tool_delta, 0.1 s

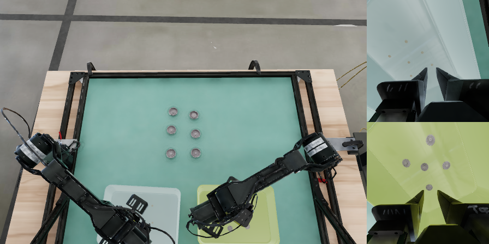R 113 978 127, 2 100 2, -54 3 -84, 28. L -195 978 72, -3 100 2, -52 0 -85, 18. Camera 1017, -1 91 41, 100 1 0

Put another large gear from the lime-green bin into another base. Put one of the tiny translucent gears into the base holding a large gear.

R500499505501500500501 L501501505501500500495
